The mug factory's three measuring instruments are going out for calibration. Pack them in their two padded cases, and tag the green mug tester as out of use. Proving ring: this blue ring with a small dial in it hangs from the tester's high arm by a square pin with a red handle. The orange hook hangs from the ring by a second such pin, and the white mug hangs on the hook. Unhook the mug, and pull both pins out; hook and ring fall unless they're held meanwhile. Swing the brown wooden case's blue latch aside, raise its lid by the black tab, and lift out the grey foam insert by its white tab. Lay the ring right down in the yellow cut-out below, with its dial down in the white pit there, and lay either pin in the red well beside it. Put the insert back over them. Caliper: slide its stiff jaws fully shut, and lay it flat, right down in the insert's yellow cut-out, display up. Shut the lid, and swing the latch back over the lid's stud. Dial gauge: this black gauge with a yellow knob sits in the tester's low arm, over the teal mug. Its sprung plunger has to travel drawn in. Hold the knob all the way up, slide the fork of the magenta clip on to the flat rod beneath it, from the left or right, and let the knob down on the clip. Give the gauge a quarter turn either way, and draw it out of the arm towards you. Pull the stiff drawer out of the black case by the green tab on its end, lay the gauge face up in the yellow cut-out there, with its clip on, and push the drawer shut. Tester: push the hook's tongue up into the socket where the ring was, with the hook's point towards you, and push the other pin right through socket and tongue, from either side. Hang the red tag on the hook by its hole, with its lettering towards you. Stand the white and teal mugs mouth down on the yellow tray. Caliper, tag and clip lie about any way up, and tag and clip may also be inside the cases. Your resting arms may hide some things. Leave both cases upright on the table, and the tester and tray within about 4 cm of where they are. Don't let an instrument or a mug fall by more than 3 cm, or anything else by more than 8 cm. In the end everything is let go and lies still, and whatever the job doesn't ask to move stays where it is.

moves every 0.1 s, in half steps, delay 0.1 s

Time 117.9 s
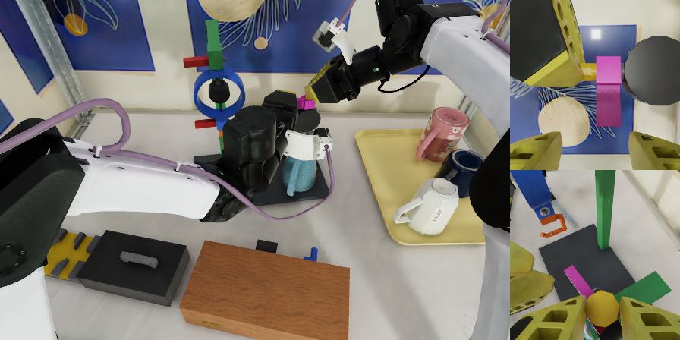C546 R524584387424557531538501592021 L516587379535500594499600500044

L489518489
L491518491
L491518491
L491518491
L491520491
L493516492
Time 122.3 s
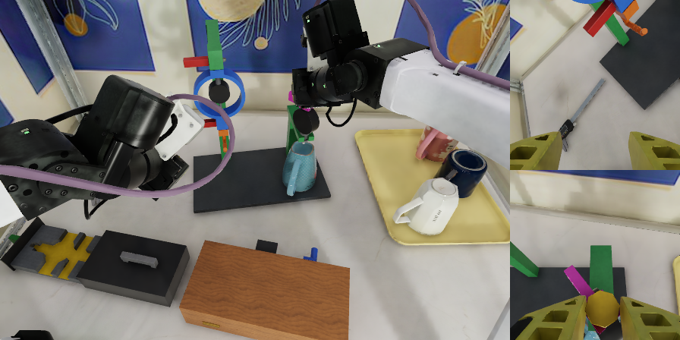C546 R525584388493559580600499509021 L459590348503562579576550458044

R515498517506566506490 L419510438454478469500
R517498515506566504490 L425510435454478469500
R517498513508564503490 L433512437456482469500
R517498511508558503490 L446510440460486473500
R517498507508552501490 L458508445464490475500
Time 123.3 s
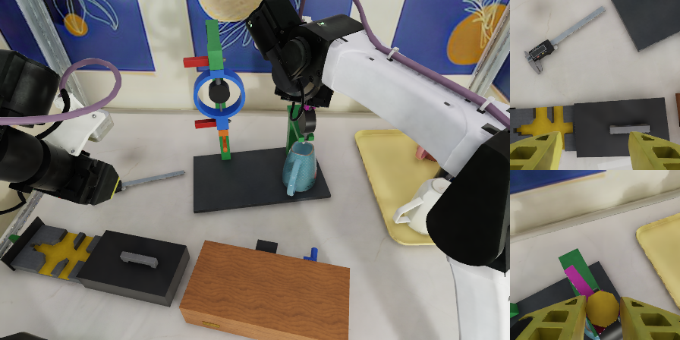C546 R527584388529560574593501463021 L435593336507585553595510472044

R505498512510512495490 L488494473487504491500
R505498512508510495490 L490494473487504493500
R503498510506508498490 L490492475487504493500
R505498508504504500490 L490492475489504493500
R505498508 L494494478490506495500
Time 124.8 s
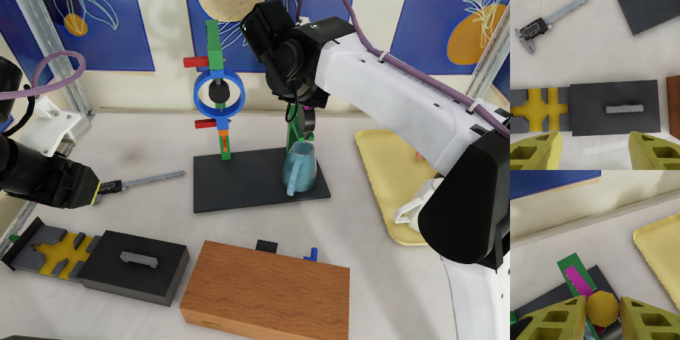C546 R527584389533558574591500459021 L432592330512588545596501473044

hold
hold
hold
hold
hold
R500500500502500500518
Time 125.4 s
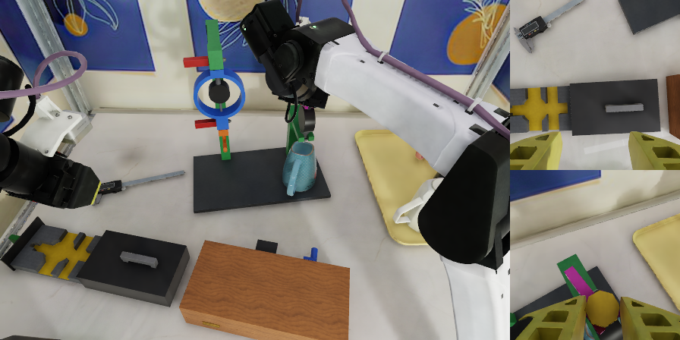C546 R527584389533558575591500459021 L432592331512589545596501473044

R500500500502500500518
R500502496498500500513
R503506488492498499500
R503508486490498497500
R503508486490498497500
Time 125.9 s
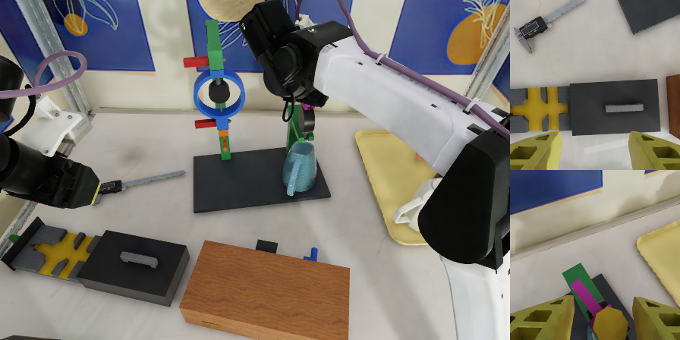C546 R526583391534554577591504458037 L432592331512589545596501473044

R500502474490498497500
R495494464490498499500
R490476445490498505500
R489456429493498511500
R510466419485496521534
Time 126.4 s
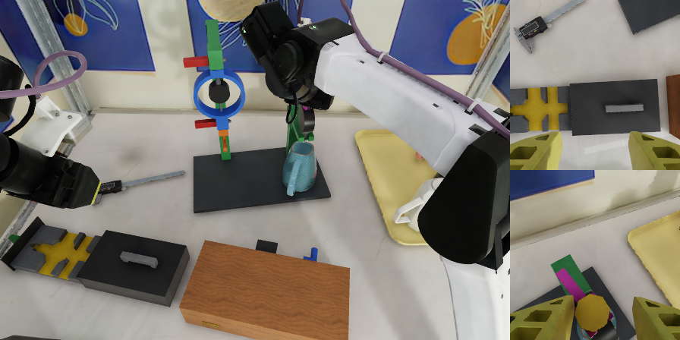C546 R527584387536558573590499457037 L432592331512589545596501473044

R536476415480496532534
R541484433482496529517
R548506438476500534500
R544530443471500538500
R542550437465500543500
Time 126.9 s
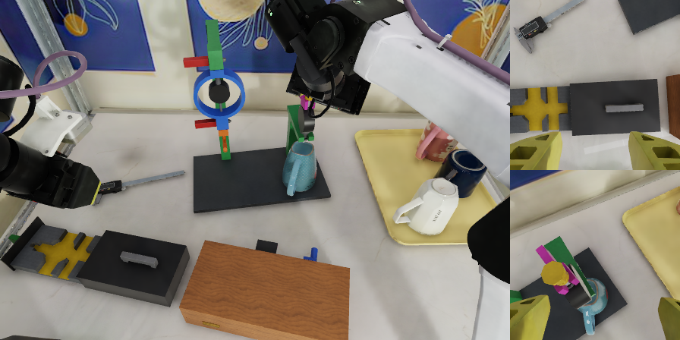C546 R534580377527568568590509457071 L432592331512589545596501473044

R535548433465500547500
R523536436468502550500
R514534441468502552500
R504534446468504554500
R500536448468504554500
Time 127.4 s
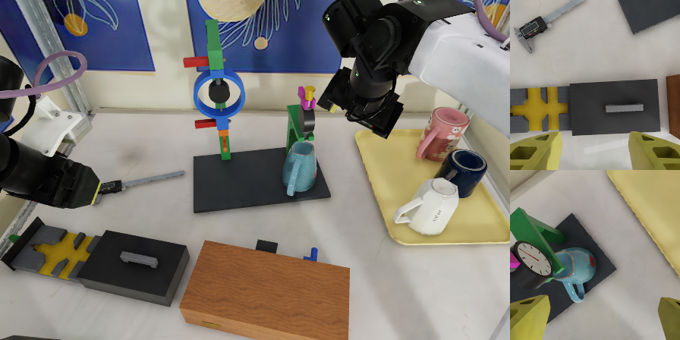C546 R544589369511584553583521449071 L432592331512589545596501473044

R491530453468506554500
R487524457470506554500
R481516463470506554500
R480516467470508554500
R474514474470508556500
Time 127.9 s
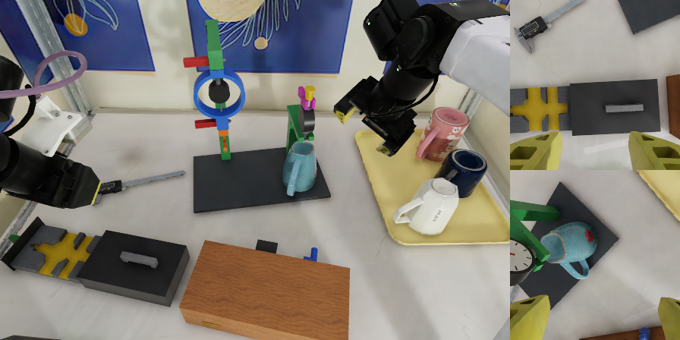C546 R548594365490592539570534438071 L432592331512589545596501473044

R471514482468508556500
R467514492468506556500
R464512503466506557500
R463502511470506558500
R461492513470508560500
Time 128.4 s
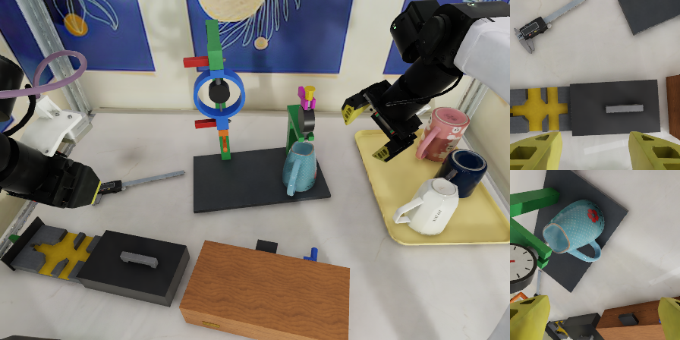C546 R548597367467590527553542427071 L432592331512588545596501473044

R461488517470506562500
R459486521470506562500
R460486525470504562500
R460484525470504562500
R458482529471502564500
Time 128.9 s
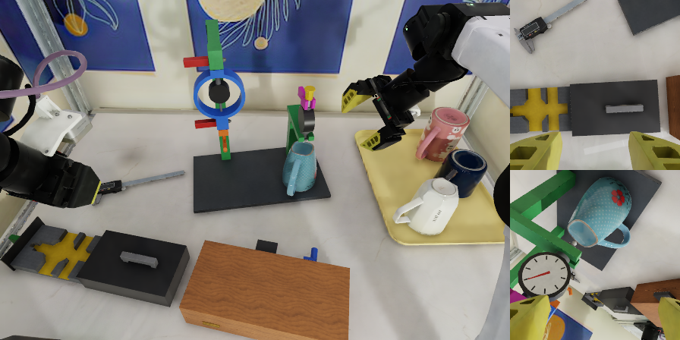C546 R546597375443580520535546418071 L432592331512588545596501473044

R458480531471502566500
R456480529471498566500
R458482523473498564500
R461480511476496554500
R460482499479496544500
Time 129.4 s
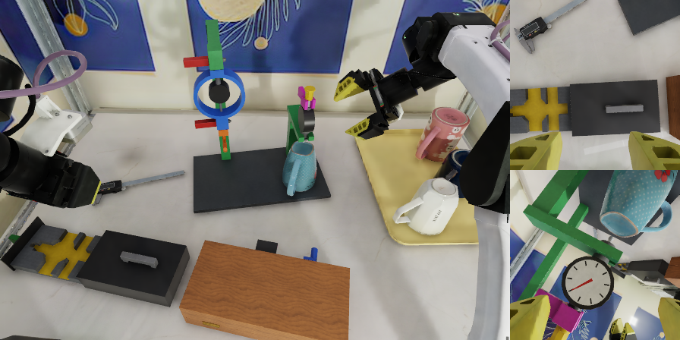C546 R542598386423562514519545413071 L432592331512588545596501473044

R460482495483496535500
R459486491484498529500
R459492493486496525500
R464498497488496523500
R460502497490496523500
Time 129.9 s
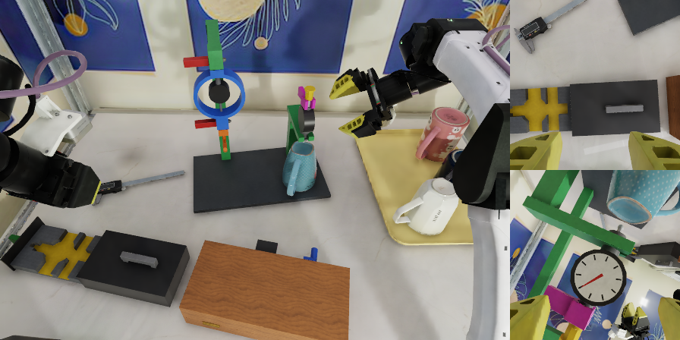C546 R539597387417554512514542410071 L432592331512588545596501473044

R456506499490494523500
R456506497491494521500
R462496495493494521500
R467498492493494519500
R471494490493494517500
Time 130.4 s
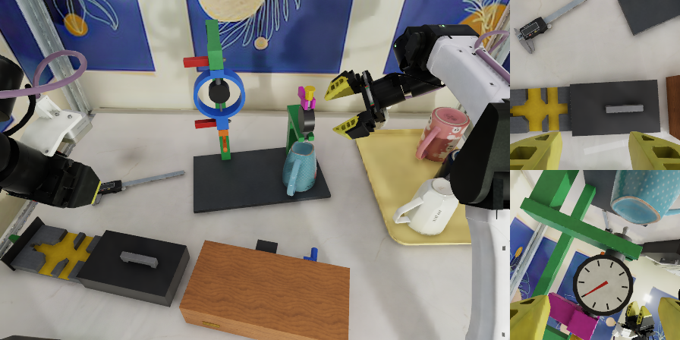C546 R537599388415552512512541409071 L432592331512588545596501473044

R471492488493494517500
R471492488493494517500
R475494488493494515500
R481492491495496512500
R492494497497498508500
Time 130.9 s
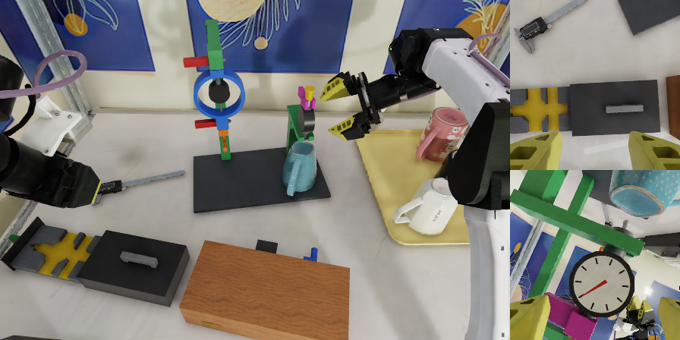C546 R534598387413548510511540409071 L432592331512588545596501473044

hold
hold
R502504500
R502506502
R502506502
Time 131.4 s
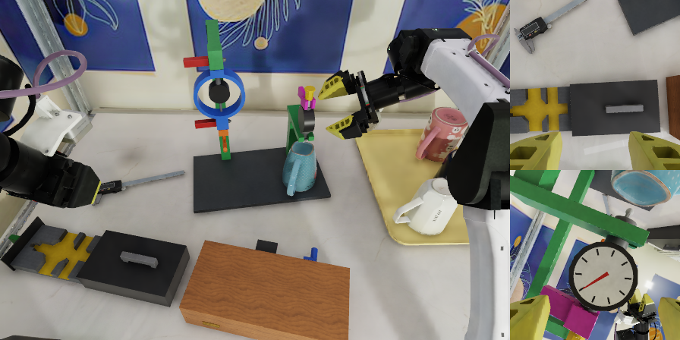C546 R533597387411545509511539409071 L432592331512588545596501473044

R502504502
hold
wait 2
R494502504
R488506507504502500500
R483508509
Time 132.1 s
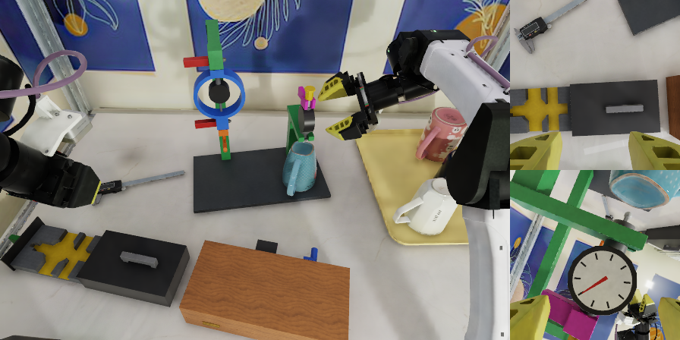C546 R533598387411545509510538408071 L432592331512588545596501473044

R476510506
R474496506508500499500
R476492504508500497500
R478488504508502497500
R482486503508502497500
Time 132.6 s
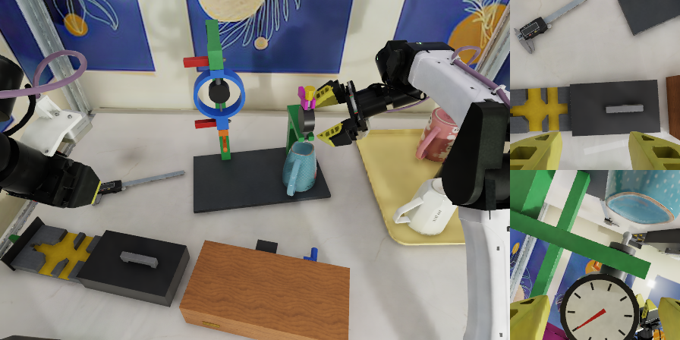C546 R529603388411545508510536407071 L432592331512588545596501473044

R486486501508502497500
R486480501510502497500
R486480497510502497500
R486478495510500497500
R490470497512500497500
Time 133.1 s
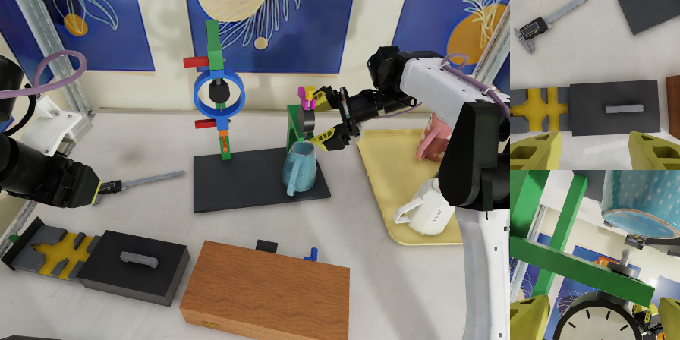C546 R526607389411544507509533406071 L432592331512588545596501473044

R494460498514500497500
R498460498514502497500
R500462498514502495500
R500462496514500495500
R500460496514500495500
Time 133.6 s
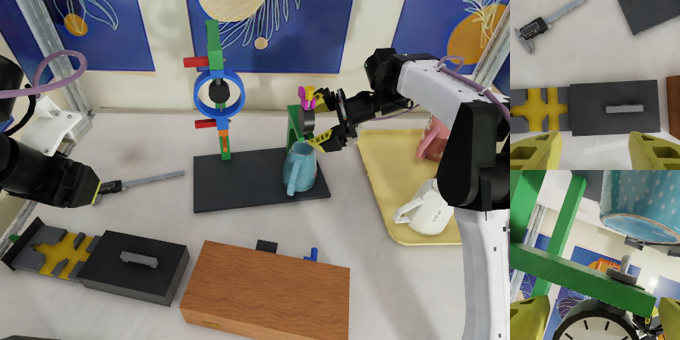C546 R525608389411544507509534406071 L432592331512588545596501473044

R500464496512500497500
R498472496508500497500
R500488498
hold
R500508502
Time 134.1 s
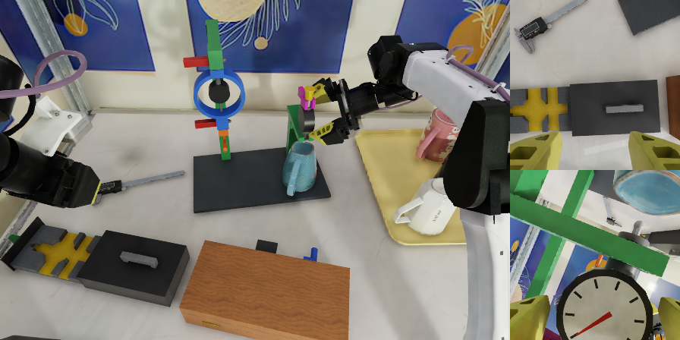C546 R525602388411545509510539408071 L432592331512588545596501473044

R500508502
R500506502
R500506502
R500506502
R500506502
R500506502
R500506502
R500506502
R500506502
R500506502
R500506502
R500508500
R500508500
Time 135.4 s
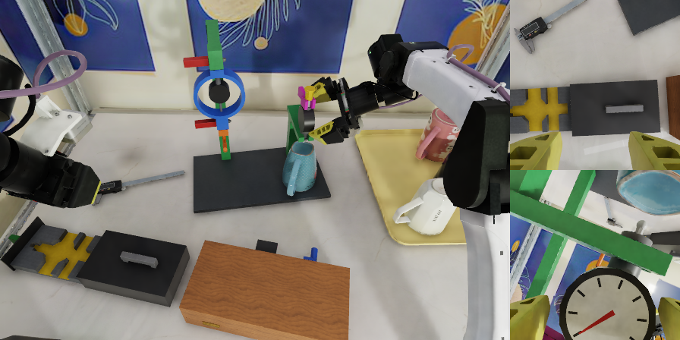C546 R525601388411545510510539409071 L432592331512588545596501473044

R500508500
R500506500
hold
hold
hold
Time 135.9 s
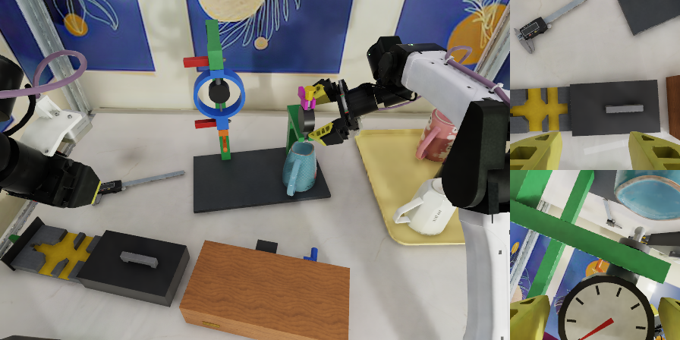C546 R525603389412546510510539408071 L432592331512588545596501473044

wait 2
R500500500500500500474
R500500498500500502474
R500500500502500500486
R500500500500500500490
R500500500500500500490
